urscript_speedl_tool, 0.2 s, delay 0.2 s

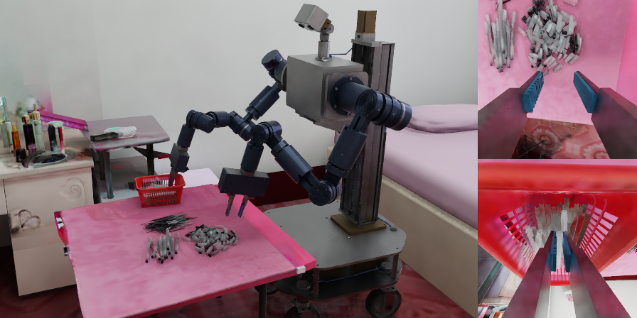R -293 829 1961, -33 94 -10, 27 -1 -96, 8. L -17 768 1558, -27 96 6, 91 24 33, 40. Camera 908, 0 34 94, 100 0 0

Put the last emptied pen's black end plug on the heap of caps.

speedl(in_tool([-0.017, -0.001, -0.066, 0.01, 0.01, 0.00]), a=5) # right
rq_move(201) # right
speedl(in_tool([0.000, 0.000, 0.000, 0.00, 0.00, 0.00]), a=5) # left
rq_move(143) # left
